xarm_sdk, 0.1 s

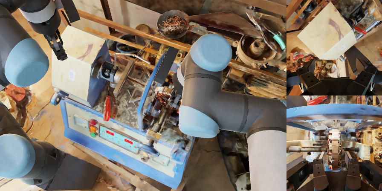R 358 -41 230, 0 15 -99, 100 0 0, 42. L 328 317 305, -2 3 -100, -65 -76 -1, 85. Camera 79 -69 971, 30 14 -94, 41 -91 -1
right.set_servo_cartesian([358.0, -40.7, 230.1, 179.8, -8.7, 90.1])
right.set_gripper_position(421)
left.set_servo_cartesian([327.8, 317.0, 305.3, -179.6, 2.1, -40.4])
left.set_gripper_position(849)

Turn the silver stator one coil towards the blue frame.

right.set_servo_cartesian([357.3, -40.6, 227.1, 179.9, -8.6, 90.1])
right.set_gripper_position(420)
